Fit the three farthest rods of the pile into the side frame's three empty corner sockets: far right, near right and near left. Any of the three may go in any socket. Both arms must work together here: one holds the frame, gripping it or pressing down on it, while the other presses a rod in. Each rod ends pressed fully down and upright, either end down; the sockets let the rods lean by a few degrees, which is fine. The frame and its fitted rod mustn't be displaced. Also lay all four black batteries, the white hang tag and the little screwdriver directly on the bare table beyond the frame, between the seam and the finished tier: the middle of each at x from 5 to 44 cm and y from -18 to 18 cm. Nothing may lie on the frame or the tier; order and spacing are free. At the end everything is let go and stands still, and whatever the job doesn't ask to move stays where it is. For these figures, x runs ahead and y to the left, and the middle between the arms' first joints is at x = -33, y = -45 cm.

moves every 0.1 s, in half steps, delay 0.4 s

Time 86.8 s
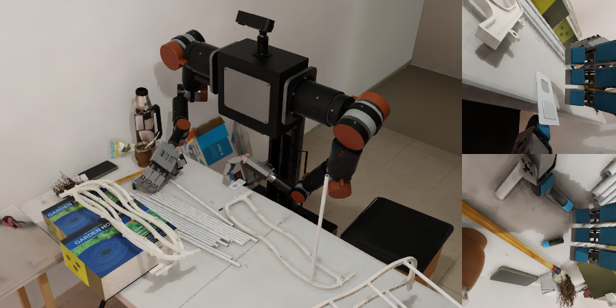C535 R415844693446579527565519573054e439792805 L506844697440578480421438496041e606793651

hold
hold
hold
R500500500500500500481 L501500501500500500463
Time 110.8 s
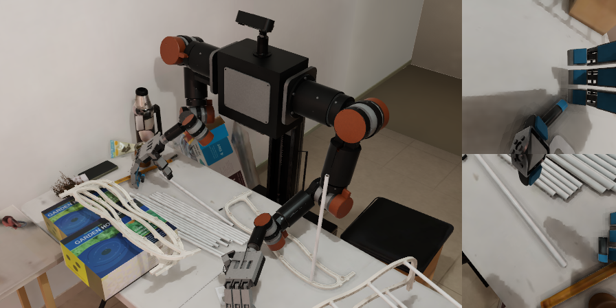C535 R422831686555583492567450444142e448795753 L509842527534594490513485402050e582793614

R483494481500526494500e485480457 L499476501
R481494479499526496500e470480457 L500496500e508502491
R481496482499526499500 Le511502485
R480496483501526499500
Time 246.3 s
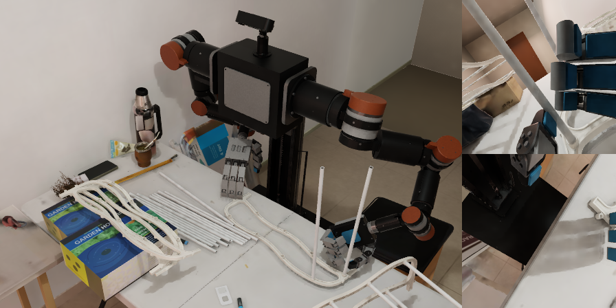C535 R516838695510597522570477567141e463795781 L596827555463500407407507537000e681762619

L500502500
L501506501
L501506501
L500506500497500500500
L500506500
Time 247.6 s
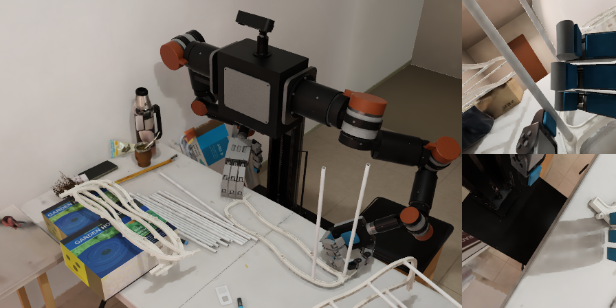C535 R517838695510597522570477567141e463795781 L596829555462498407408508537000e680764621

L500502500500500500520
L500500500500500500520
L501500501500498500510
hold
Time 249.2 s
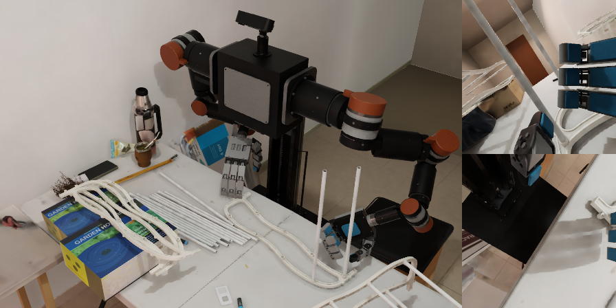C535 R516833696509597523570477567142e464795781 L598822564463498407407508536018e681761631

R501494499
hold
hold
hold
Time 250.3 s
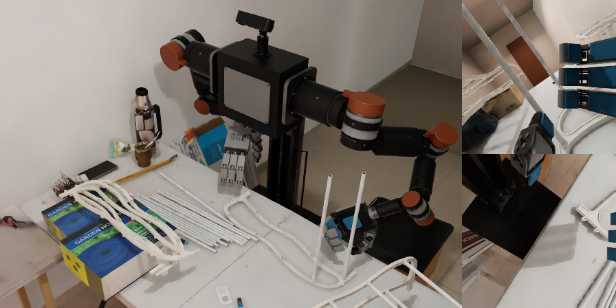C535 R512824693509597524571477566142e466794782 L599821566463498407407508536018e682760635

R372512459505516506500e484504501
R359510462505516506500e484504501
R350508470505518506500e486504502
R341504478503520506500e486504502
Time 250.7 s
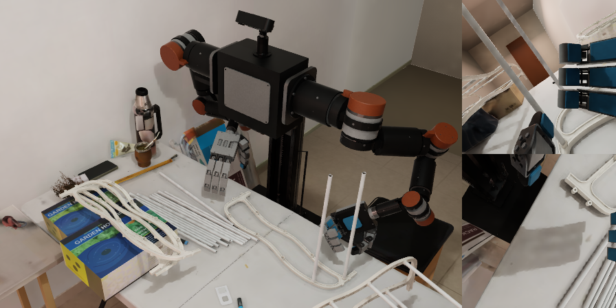C535 R490827684507596528578478558142e463795782 L599821566463498407407508536018e682760635

R341500490503520506500e487504504
R341498502503520506500e490504504
R346494511500518506500e490504507
R357490520498518507500e493502507
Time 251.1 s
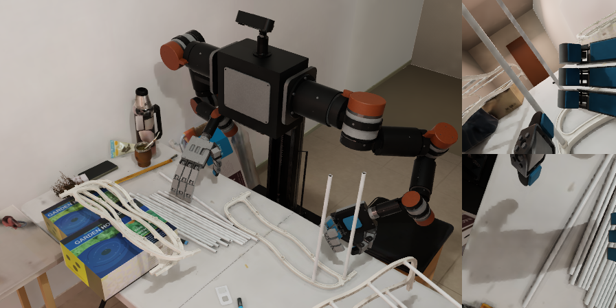C535 R460829679506595530585480548142e460796783 L599821566463498407407508536018e682760635

R371490527498518507500e495502507
R389490529497514505500e497502505
R412490528497512505500e497502505
R438494523498510504500e497502503
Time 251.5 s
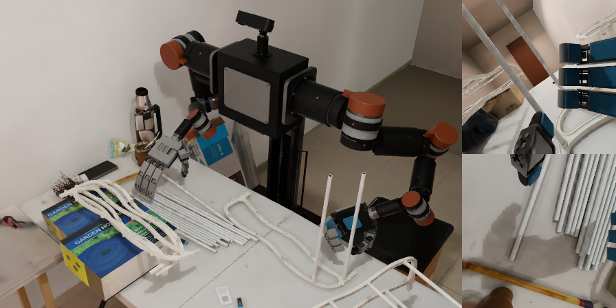C535 R426828681504595530592485535142e458796784 L599821566463498407407508536018e682760635

R464496514e499500501
R487498506e500500500
hold
hold
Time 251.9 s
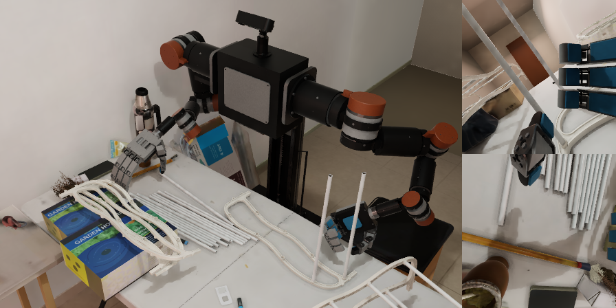C535 R406826687503596528596489527142e457797785 L599821566463498407407508536018e682760635

hold
hold
R497518494 L477504504510498505495
R495534491 L454508509519494510495
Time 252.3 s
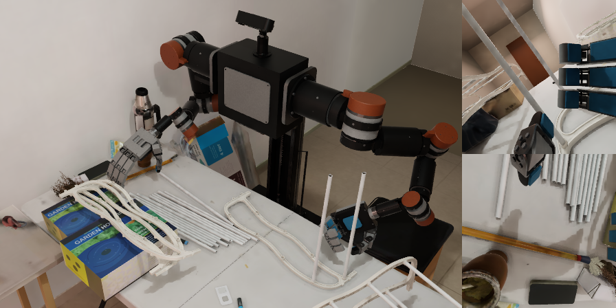C535 R405826687503596528596489526142e457797785 L598821566464500407407507536017e681761633

R491542492 L431510510527490516500
R489548491e466504507 L416510514533488519500
R493540495e461504511 L410510516534488520500e446572497
R494530500 L409508512534486520500e445566495
R500524500 L410508511533486519500
R499522501 L411510515533486519500
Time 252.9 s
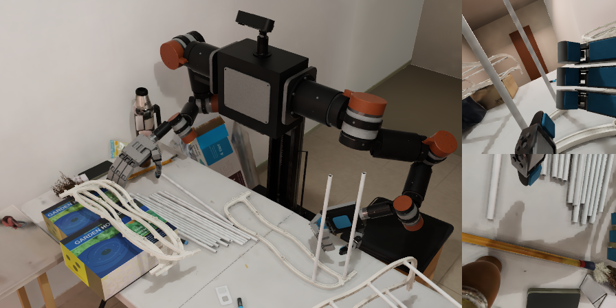C535 R404835685504596527596488526142e456797785 L585824569470516406405491529013e677767630

R512512492500498500500e484500501 L411510515536484519500
R522502483499496499500e486502496 L411508515536484516500
R527498479497494497500 L410506516539482511500
R531498478497496494500 L409504515539480508500e427544509
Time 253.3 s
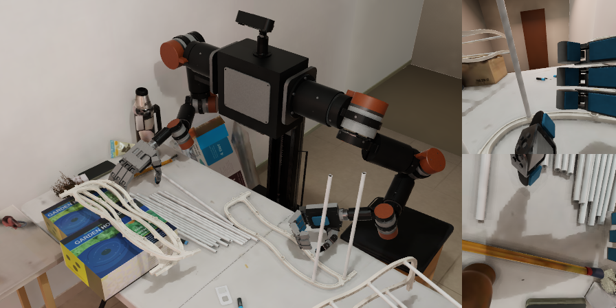C535 R403840685503596528596489526142e452797786 L565826572477538410405471512013e665780629

R532498476496496493500 L410500513539480505500e424542508
R531498475496494496500e489502494 L410498513544478504500
R531500475496494496500e485502492 L409496512544476504500
R531500475496494496500 L407496510545474503500
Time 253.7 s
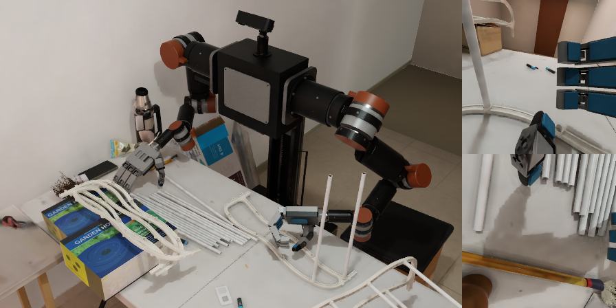C535 R409841681505596526595487530142e450798785 L546829576485562423408463488014e652790628

R532498476497496497500 L410492508544472504500
R534498475497496497500 L412490504544470504500
R538498471497496497500e491502481 L415488504545468505500
R538498471497496497500e487502479 L416486502544466507500
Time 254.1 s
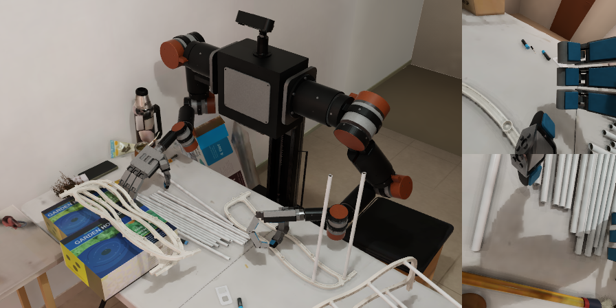C535 R417840675508597523592484534142e450798783 L524829579498588453415474454014e633797628

R540498470 L432490502534474505500
R543498467500498497500 L449490500524482503500
R546496464499496496500 L475494499513490502500
R546496464e492500470 L496498496
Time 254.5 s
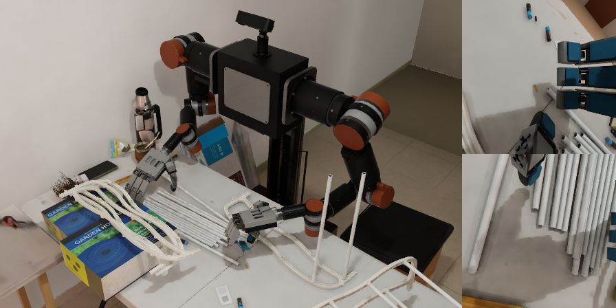C535 R426840668510597522591482537142e451798778 L506827580503599487431492428014e619800628

R544498466499498499500e486500467
R542498466499496501500
R543496467499494499500 Le506500489
R544496466499494499500 Le506500486
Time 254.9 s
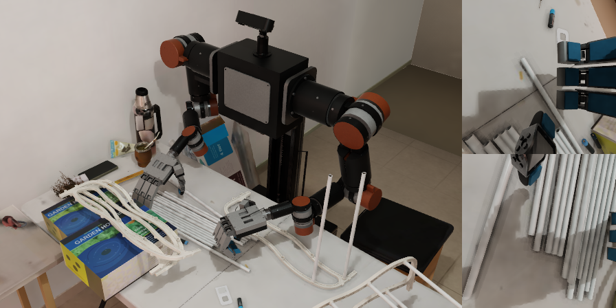C535 R435840662512597521590480538142e453798773 L501826580502600495436497423014e612800628

R540498467500494500500e485496465
R539498468500492500500e475496463
R536498468499490501500
R539498468500490500500
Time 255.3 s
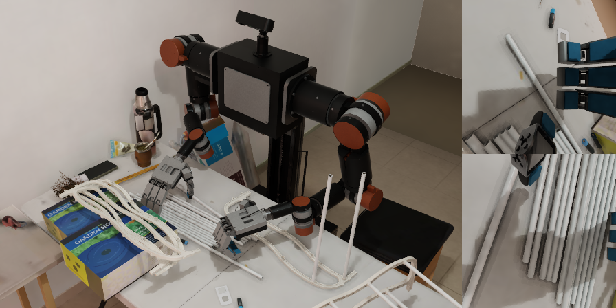C535 R444839654512597521589480542142e452797766 L501826580502600495436498423014e613800628

R537498470500490500500
R537496470500490500500e484492464
R537496470500492500500e478490461
R536496468500490503500
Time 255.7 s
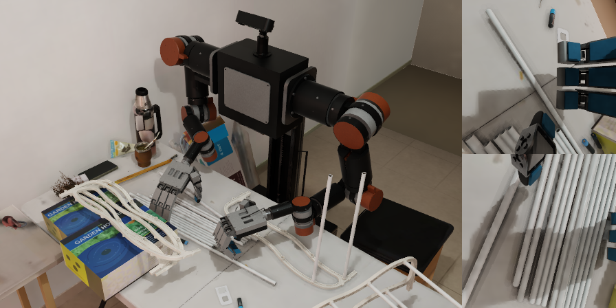C535 R454839647510597522585480549142e450796757 L501826580502600495436498423014e613800627

R533498474499490501500
R528498478500494500500
R504488499e477498489 Le505500488
R486474520e461506511 Le505500488
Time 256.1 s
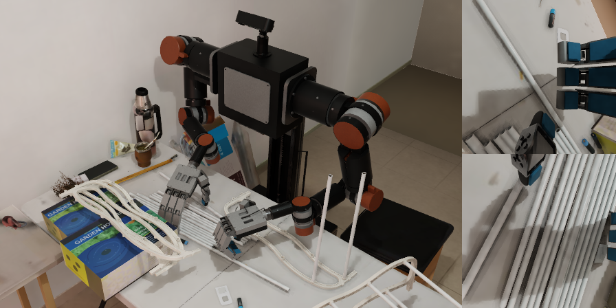C535 R462839640509597522581480555142e448794751 L501826580502600495436498423014e613800627

R481464527
R487454530
R488452529
R490456528e472504511
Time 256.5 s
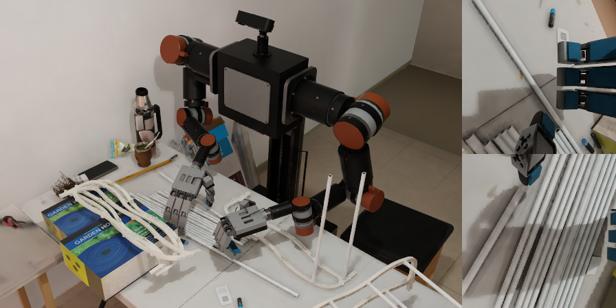C535 R463836640508597523580480556142e447793749 L501826580502600495436498423014e614800626

R495476515e474500501
R497494500
hold
hold
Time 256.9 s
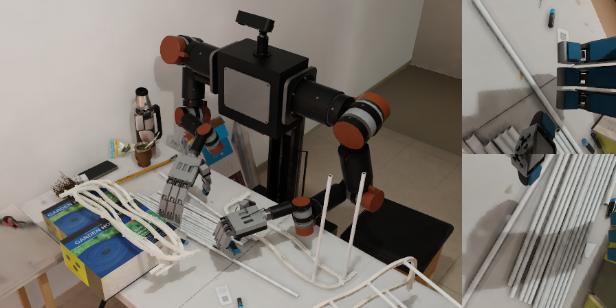C535 R460825647508597523580480556142e444795752 L501826580502600495436498423014e614800626

hold
R518496514497498500500 L487516501
R535490527494498500500 L473532503500502500500
R561486547493498501500 L461544508501504499500
R580480563492496500500 L456554507503504500500
R590480570493496498500e533506543 L468546507
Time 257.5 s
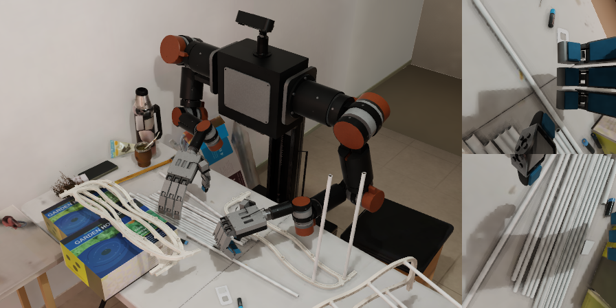C535 R463824649508597521580481557142e444795755 L499829580502600494436497423014e610800627

R595482573492496500500e536504543 L484536503
R596490578494494500500 L494532503
R593500580500494497500 L499526501
R593510580504492496500 L500518500e497500497
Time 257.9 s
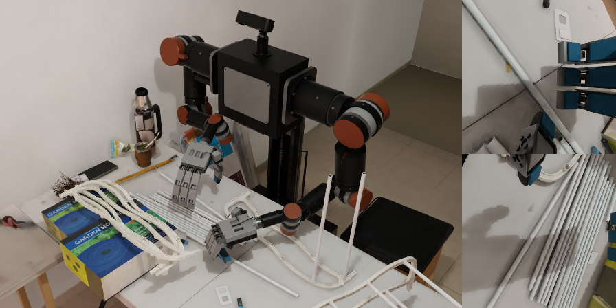C535 R480819663508599514579485560142e451797764 L492840581502600495434497425014e602799631

R590518583507490496500 L500510500e503502492
R582522577507490496500 L499504501
R575524572510490496500
R555518556509494498500
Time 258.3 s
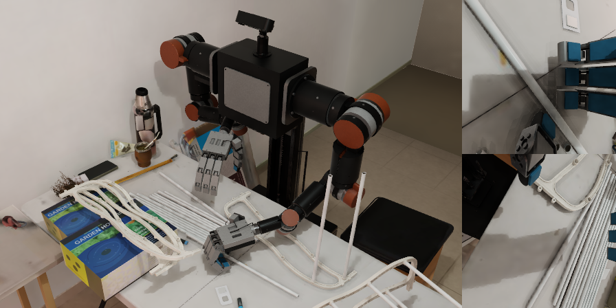C535 R501819681509598515575484564142e459796774 L491845581502600496434498425014e598798634

R539512538504496499500
R519506518
R503502503
hold
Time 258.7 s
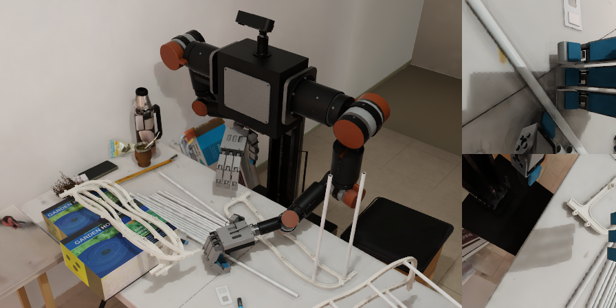C535 R515824694510597521571478567142e465795780 L491845581502600496434498425014e598798633

hold
L501502499499502499486
L501502499499502499486
hold
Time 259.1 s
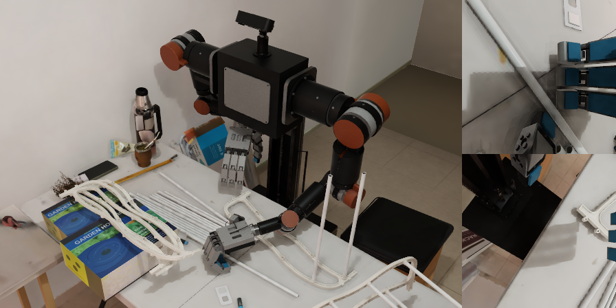C535 R516824695510597522570478568142e466794782 L491845581502600496434498425014e598798633

hold
hold
hold
hold
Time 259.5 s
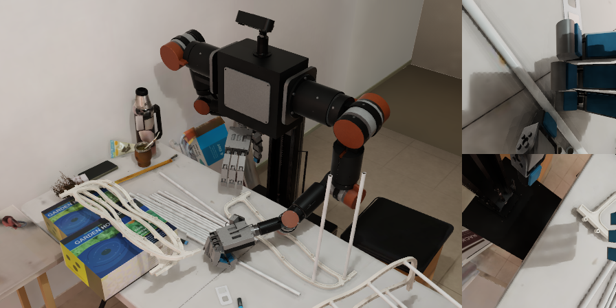C535 R516824695510597522570478568142e466794782 L491845581502600495434498425000e599798632

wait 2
L512494495500498500500
L520490490
L536496481500494500500
L551500473500492500500
L554502473500492500500
L555502472500492500500
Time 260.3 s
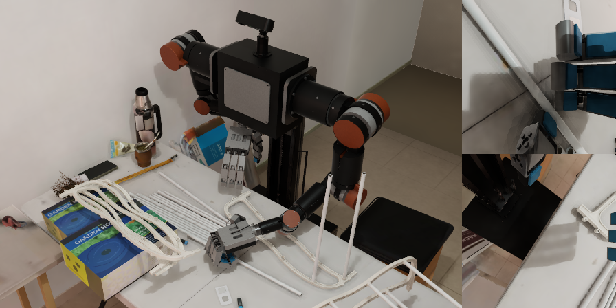C535 R516824695510597522570478568142e466794782 L494844580502600495434498425000e601799632

L555502472500492500500
L553502472499492499500
L539504481
L526506487
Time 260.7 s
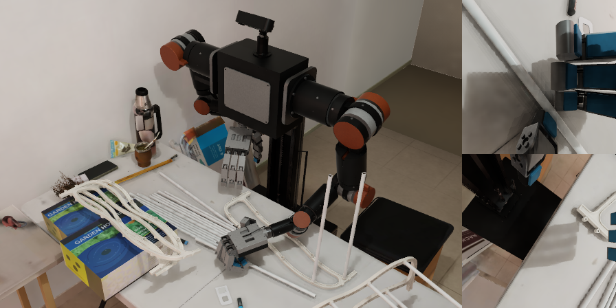C535 R516824695510597522570478568142e466794782 L505844573502600496439498421000e608800632

L513504494
hold
hold
hold
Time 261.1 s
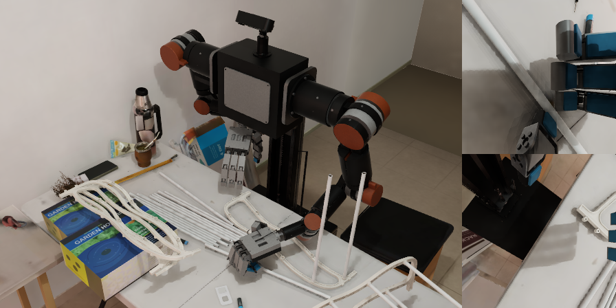C535 R516824695510597522570478568142e466794782 L514844569503600495442498419000e614800632

L500500500500498500514
L500500500500498500514
L499500501501500501507
hold
hold
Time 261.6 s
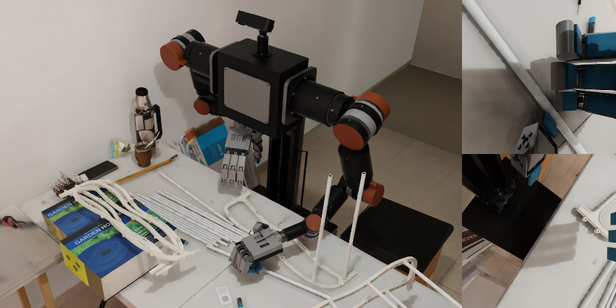C535 R516824695510597522570478568142e466794782 L514844569503600495443498418006e614800632

hold
hold
hold
hold
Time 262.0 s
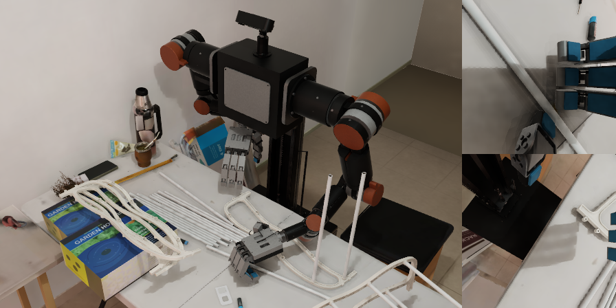C535 R516824695510597522570478568142e466794782 L513844569503600496443498418013e612800634

hold
L484496512
L468494524500498500500
L454494530
L444496534
L443498532
L444500531
L446500530
L446500530
